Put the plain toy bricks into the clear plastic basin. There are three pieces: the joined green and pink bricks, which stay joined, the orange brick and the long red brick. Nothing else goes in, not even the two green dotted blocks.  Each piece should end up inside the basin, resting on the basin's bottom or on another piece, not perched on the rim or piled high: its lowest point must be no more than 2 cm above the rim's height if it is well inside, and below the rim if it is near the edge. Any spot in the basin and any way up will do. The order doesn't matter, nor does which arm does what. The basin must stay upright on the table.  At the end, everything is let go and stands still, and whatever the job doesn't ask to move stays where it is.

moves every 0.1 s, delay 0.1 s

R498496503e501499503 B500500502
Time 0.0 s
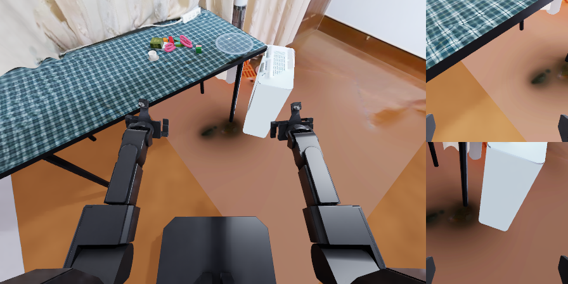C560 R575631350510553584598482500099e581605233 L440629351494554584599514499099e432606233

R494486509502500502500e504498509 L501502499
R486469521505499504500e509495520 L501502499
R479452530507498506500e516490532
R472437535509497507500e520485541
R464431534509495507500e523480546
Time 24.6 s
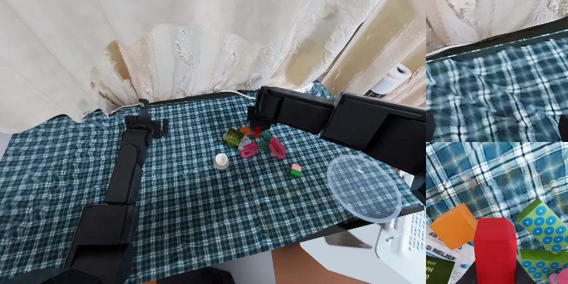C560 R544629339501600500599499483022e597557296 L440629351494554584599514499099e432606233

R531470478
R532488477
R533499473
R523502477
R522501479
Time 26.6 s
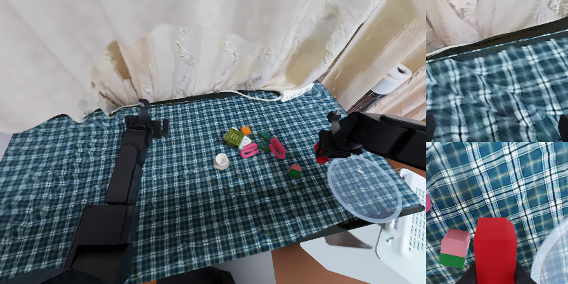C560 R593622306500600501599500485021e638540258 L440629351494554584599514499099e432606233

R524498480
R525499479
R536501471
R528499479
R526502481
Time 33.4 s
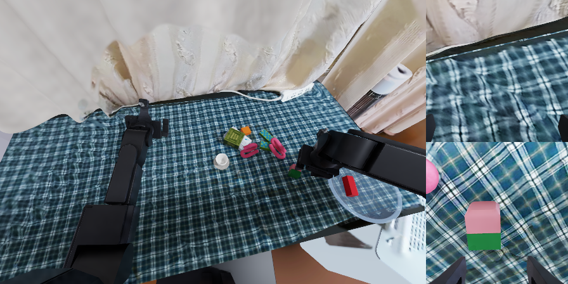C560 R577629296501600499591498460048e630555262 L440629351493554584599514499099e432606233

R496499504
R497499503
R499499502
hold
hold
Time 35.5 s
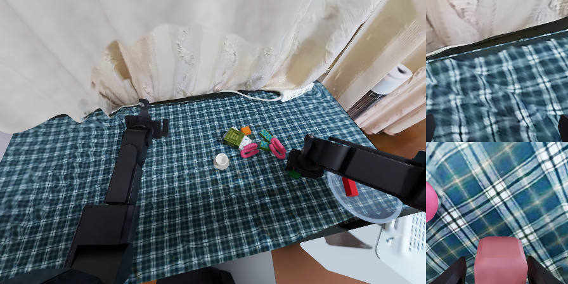C560 R575641300500600501593500463048e626562263 L440629351493554584599514499099e432606233

R500501498
R501501498
R501501498
hold
R501500499500499500466
R501500499500499500466
R501500499500500500479
R501499499500500500485
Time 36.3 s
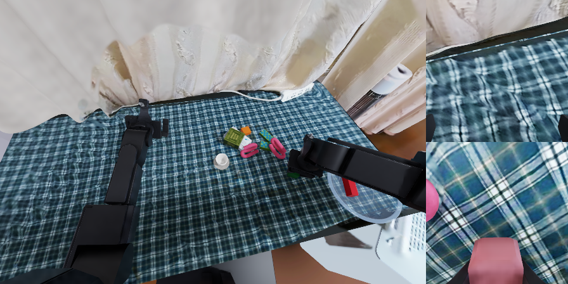C560 R574642300500600501593500464031e626562263 L440629351493554584599514499099e432606233

R501499499500500500485
R501499499500500500485
hold
R500493501
R501486503
R502468504500499500490
R504452506502497500490
R517452505503489501490
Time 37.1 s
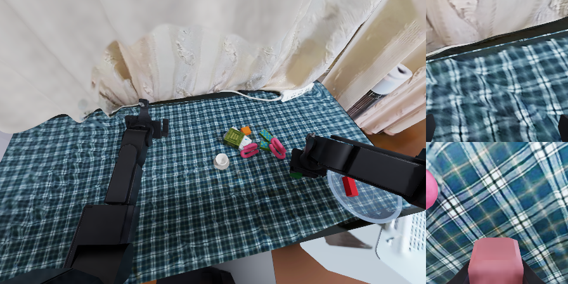C560 R575636299501600499593499464031e628558263 L440629351493554584599514499099e432606233

R530462498502483501490
R545479494501485497490
R544490495501487498490
R534496495500489499490
R541497498501491497490
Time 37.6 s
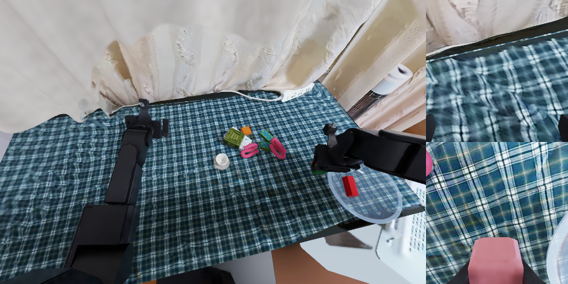C560 R588625296498600500600502491031e638539257 L440629351493554584599514499099e432606233

R544497500501490498490
R544498498500492497490
R546498499501492496490
R543498499501490498490
R543497499501491498490
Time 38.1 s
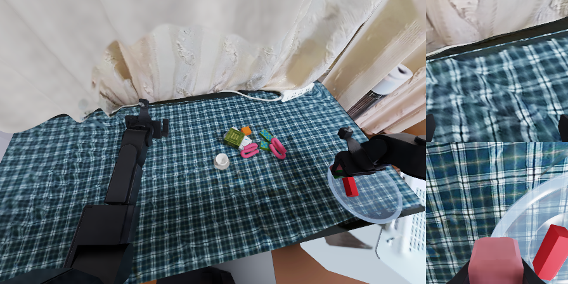C560 R604625293498600499599502513031e643528248 L440629351493554584599514499099e432606233

R547497500501492497490
R546497500502490497490
R545497500502492497490
R545501498501492497490
R545506499501490497490
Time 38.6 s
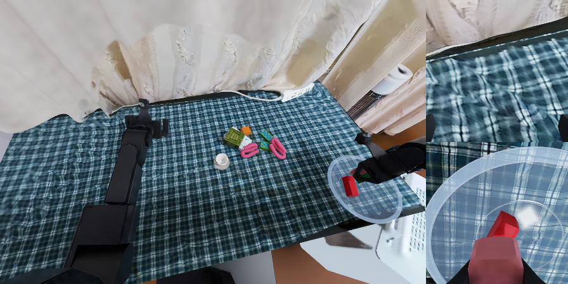C560 R620626290498600499594502535031e645521242 L440629351493554584599514499099e432606233

R542507499500492497490
R533512499500496497490
R523516500501498497490
R514518499500498498490
R505517499499498500490
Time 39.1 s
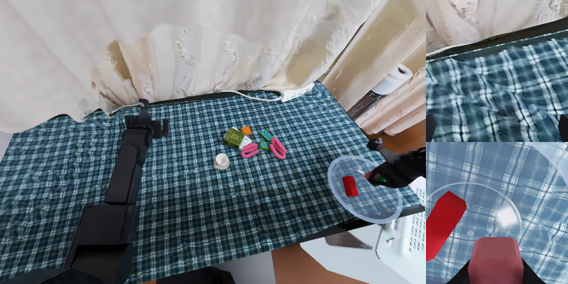C560 R635631289501600501589499546031e645521242 L440629351493554584599514499099e432606233

R501515501
R502512502
R501511501
R500510501
R499508502
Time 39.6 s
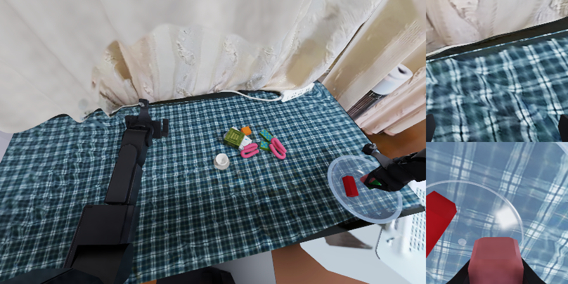C560 R635637289501600500588499548031e644525245 L440629351493554584599514499099e432606233

R500508501
R500508502
R499508502
R499505502
R499503502
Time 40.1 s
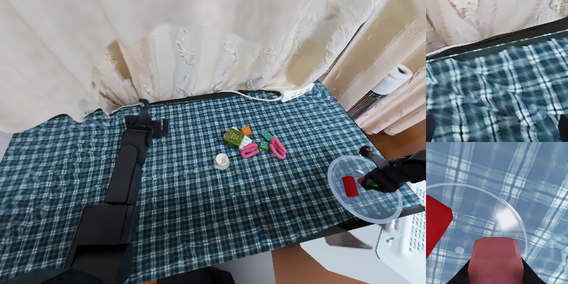C560 R635640288500600500588500548031e644527246 L440629351493554584599514499099e432606233

R500502502
R500502502
R500502502
R500502502
R499501502
hold
